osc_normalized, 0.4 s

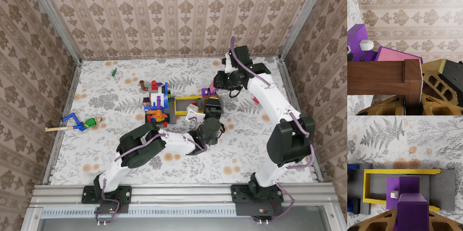R 410 -169 199, 46 32 -83, 6 -94 -33, 15. L 344 -139 182, 99 -15 1, -1 1 100, 10. Camera -158 1 948, 49 3 -87, 0 -100 -3

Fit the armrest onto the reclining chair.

[0.001, 0.001, 0.004, -0.001, 0.002, -0.011, 1.00, 0.003, -0.001, -0.010, -0.005, 0.005, 0.007, 1.00]
